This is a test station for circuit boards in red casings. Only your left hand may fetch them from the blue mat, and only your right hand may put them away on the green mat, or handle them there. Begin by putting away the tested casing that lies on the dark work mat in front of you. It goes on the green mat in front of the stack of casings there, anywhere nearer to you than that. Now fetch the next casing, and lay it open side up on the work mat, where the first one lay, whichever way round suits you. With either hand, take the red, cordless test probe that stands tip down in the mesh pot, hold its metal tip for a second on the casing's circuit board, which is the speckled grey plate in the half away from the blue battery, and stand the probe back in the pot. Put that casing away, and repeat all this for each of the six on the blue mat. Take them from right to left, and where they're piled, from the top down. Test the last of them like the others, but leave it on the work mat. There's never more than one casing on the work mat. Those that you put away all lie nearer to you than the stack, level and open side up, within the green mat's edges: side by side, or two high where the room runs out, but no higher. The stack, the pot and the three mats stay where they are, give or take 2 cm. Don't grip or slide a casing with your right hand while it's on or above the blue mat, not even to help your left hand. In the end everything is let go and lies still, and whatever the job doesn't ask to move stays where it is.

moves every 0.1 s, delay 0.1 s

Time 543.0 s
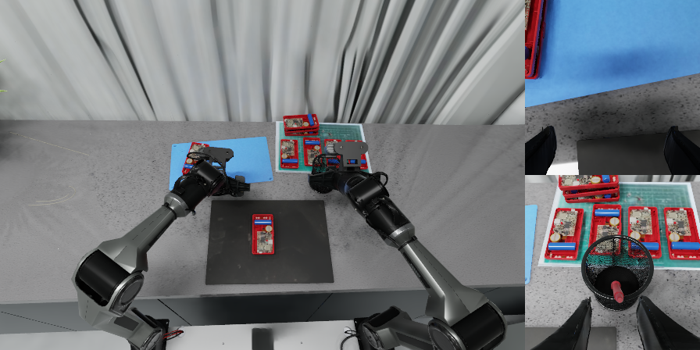C556 R552663364498568573600500504031 L474684367504585553600500492080

L481502527498504499500
L475499532498504499500
L481502524498503500500
L482502523498503500500
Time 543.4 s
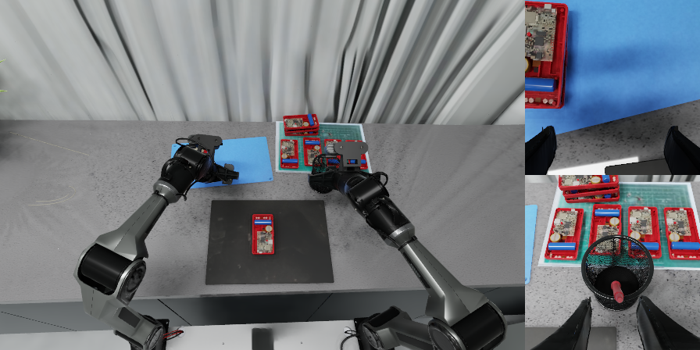C556 R552663364498568573600500504031 L466682375506585553599500488080

L481501525498503499500
L479499528498504498500
L482500523498503498500
L486501519498503498500
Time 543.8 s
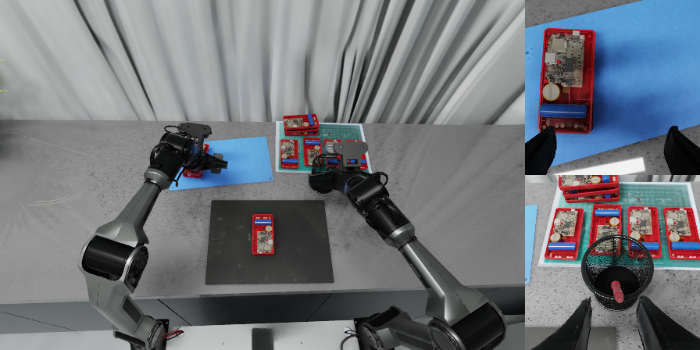C556 R552663364498568573600500504031 L459680383508585553599500486080

L490501517499502498500
L492501516499502497500
L493501514499502497500
L495502512499501497500
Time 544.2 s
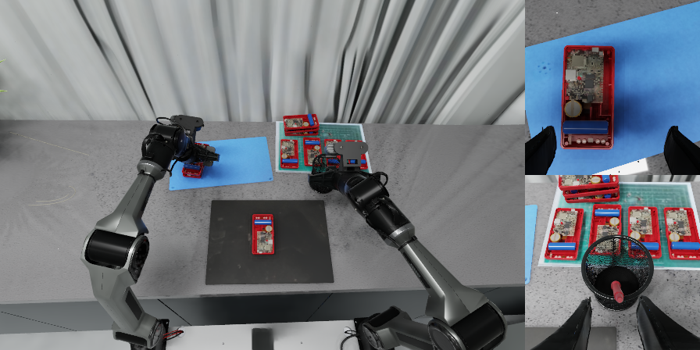C556 R552663364498568573600500504031 L454679387509585552599500484080

L497502510499501497500
L497502510
L498502509499501497500
L498502509500501497500
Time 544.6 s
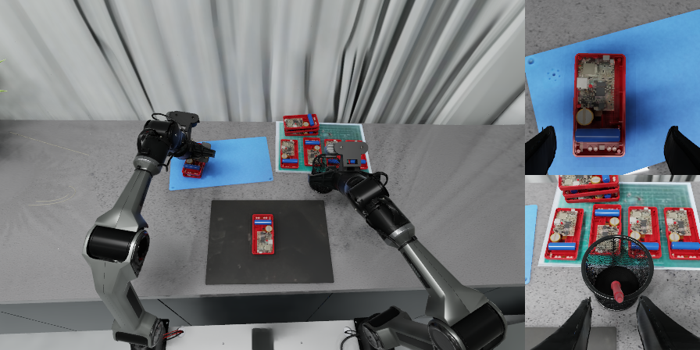C556 R552663364498568573600500504031 L451678390509585552599500483080

L499502509500501497500
L500502507
L502502505499501497500
L504502504499501497500
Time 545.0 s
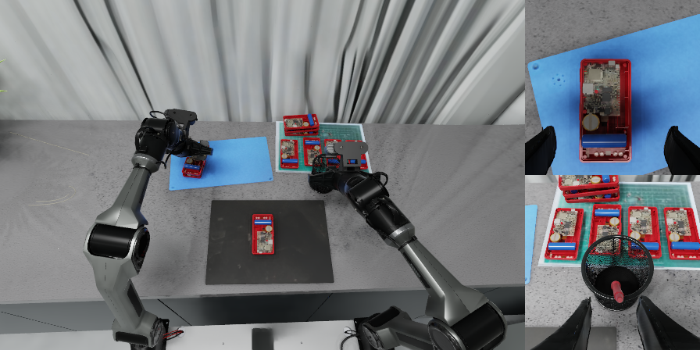C556 R552663364498568573600500504031 L450678391510585552598500482080

L504502504499501497500
L504503503500500497500
L504503503500500497500
L504503503500500497500
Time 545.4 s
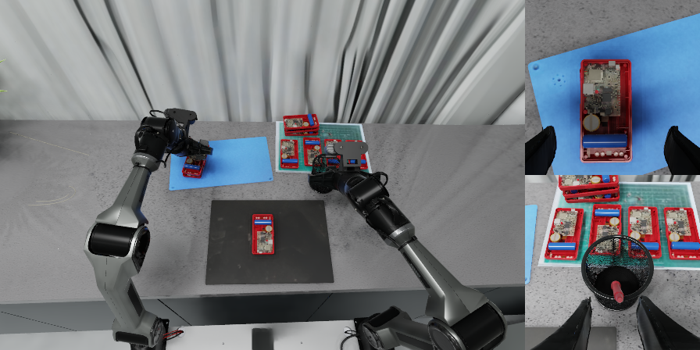C556 R552663364498568573600500504031 L450678392510585551598500482080

L504503503500500497500
L503503503500500497500
L503503503500500497500
L503503503
L503503503
L503503503
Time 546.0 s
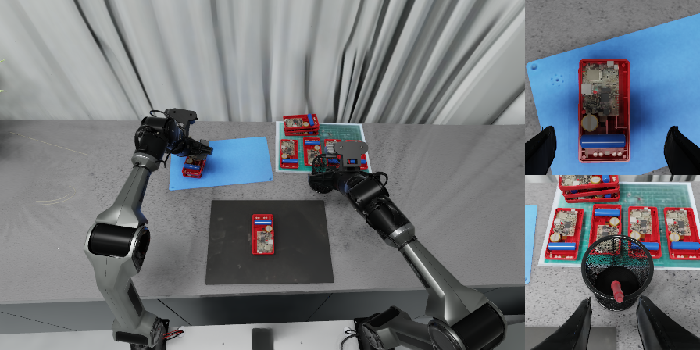C556 R552663364498568573600500504031 L450678392511585551598499482080

L502503503
L501502502
hold
hold
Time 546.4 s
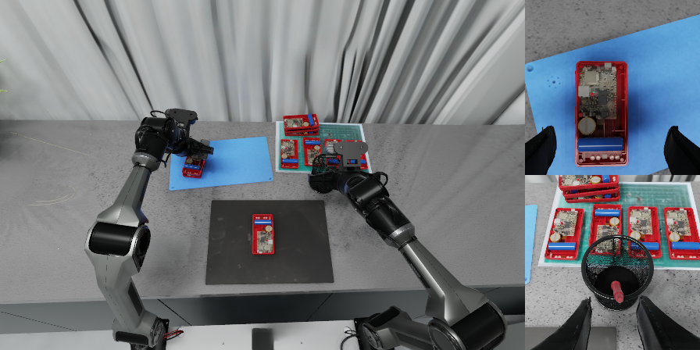C556 R552663364498568573600500504031 L451678392512585551598497482080

hold
R499507504496498501500
R499514509492496502500
R498522514491495502500
R497524517493495502500
R497520514497497501500
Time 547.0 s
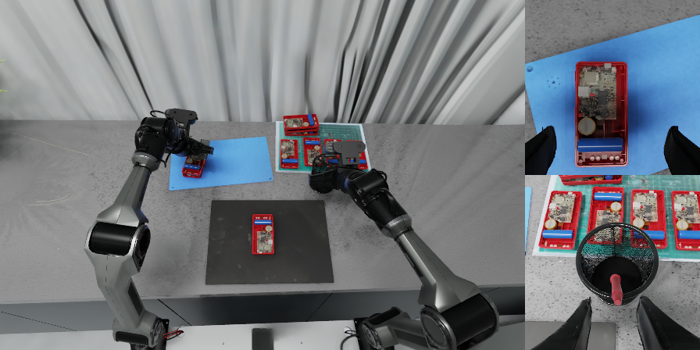C556 R553670366495575566600501506031 L451678392512585551598497482080

R497514511
R498507505501499501470
R499502502501500501470
R499498501501500501485
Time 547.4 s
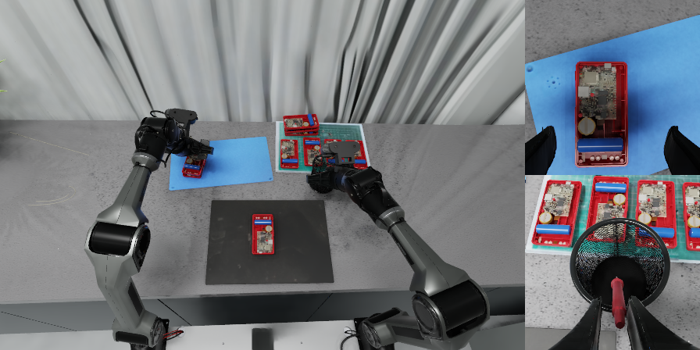C556 R552675369494576565600501508013 L451678392512585551598497482080

R499498500500500501493
R499498500500500501493
R499498500500500501493
R499481498
R499465495501500501493
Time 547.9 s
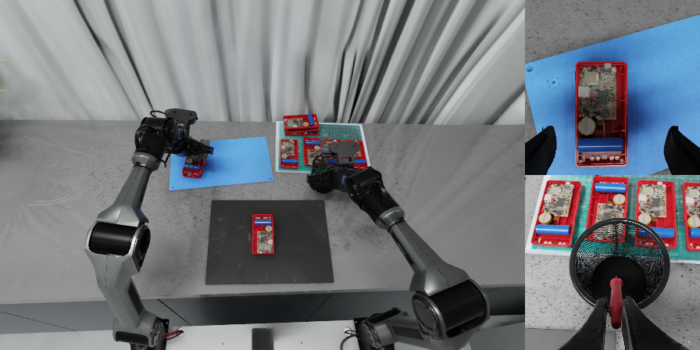C556 R552675370494576565600501508009 L451678392512585551598497482080

R500445491502499502493
R501432488503498502493
R499428481506497503493
R498429475509496504493
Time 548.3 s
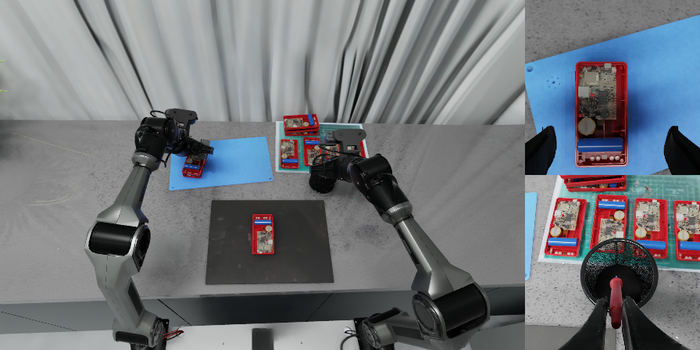C556 R552661369493575565600501509009 L451678392512585551598497482080

R490451466507494504493
R481471460504492504493
R477485461502492503493
R475496462499493503493
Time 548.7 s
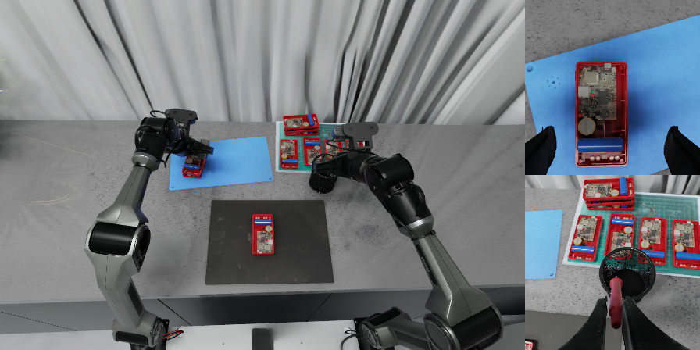C556 R549646358486571569599504516009 L451678392512585551598497482080

R475503463498493503493
R474506463497493503493
R473508463496492503493
R472510464496492503493
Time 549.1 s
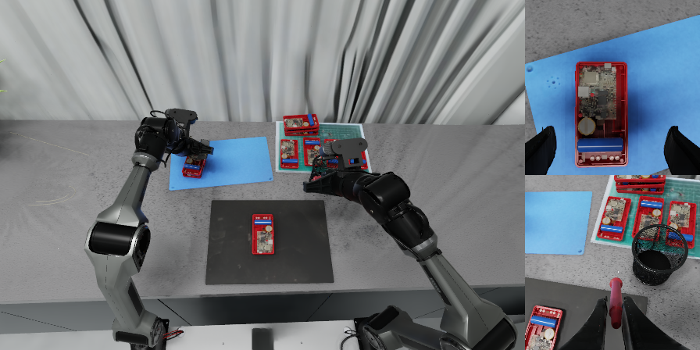C556 R541648348479572566597507523009 L451678392512585551598497482080

R473512465495492503493
R483508476497495502493
R482508477497495501493
R479511474496494501493
